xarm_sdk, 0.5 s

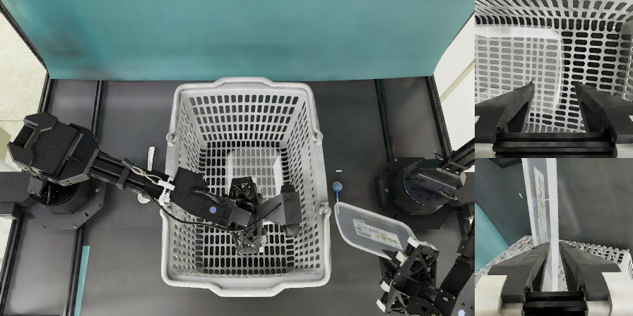R -196 -308 190, 60 7 -80, -76 35 -54, 7. L -104 -39 174, 20 -32 -93, -98 -9 -18, 44. Camera -313 3 992, 40 1 -92, 0 -100 -1
right.set_servo_cartesian([-195.9, -308.1, 189.8, -145.8, 15.4, -104.3])
right.set_gripper_position(86)
left.set_servo_cartesian([-104.4, -38.6, 174.0, -169.3, -19.5, -88.4])
left.set_gripper_position(569)

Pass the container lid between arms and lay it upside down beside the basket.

right.set_servo_cartesian([-218.9, -279.2, 103.1, -127.2, 2.5, -90.5])
right.set_gripper_position(0)
left.set_servo_cartesian([-110.2, -43.8, 131.4, -171.1, -16.6, -88.1])
left.set_gripper_position(567)
